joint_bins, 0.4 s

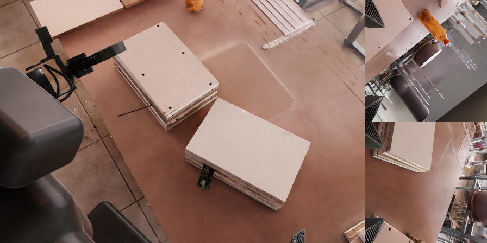R joints 29 -29 -47 -130 -19 49 51, 378 -446 183, 76 29 -58, 37 -93 1, 103. L joints 34 16 13 -131 71 13 -3, 431 255 203, 97 -24 -6, -11 -63 77, 103. Camera 93 -277 978, 32 29 -90, 68 -74 0

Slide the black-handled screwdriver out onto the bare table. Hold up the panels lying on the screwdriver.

128 128 128 128 128 128 128 255 141 133 112 128 173 112 167 255
